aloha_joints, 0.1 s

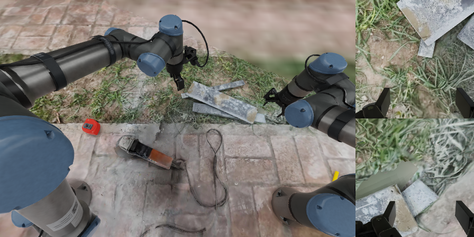R joints -67 -87 -127 -56 90 72, 420 -439 96, 0 0 -100, -77 -64 0, 76. L joints -118 -118 -83 -66 90 35, 539 36 137, 5 -4 -100, -90 -44 -3, 82. Camera 72 11 744, 41 2 -91, 3 -100 -1
[-2.063, -2.059, -1.442, -1.147, 1.567, 0.614, 0.94, -1.169, -1.517, -2.224, -0.969, 1.570, 1.264, 0.87]

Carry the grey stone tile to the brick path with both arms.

[-2.115, -2.204, -1.270, -1.222, 1.575, 0.664, 0.94, -1.144, -1.612, -2.118, -0.981, 1.570, 1.321, 0.90]
